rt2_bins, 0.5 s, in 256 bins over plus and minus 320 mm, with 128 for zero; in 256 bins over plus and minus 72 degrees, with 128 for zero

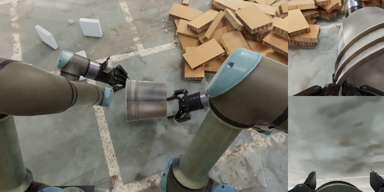R 408 -128 43, 0 85 -53, -100 0 0, 87. L 503 33 120, -4 -83 -56, -100 6 -2, 7. Camera -4 -18 1017, 44 0 -90, -1 -100 0

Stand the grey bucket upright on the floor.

0 128 117 131 128 128 128 1 130 129 134 140 128 128 255
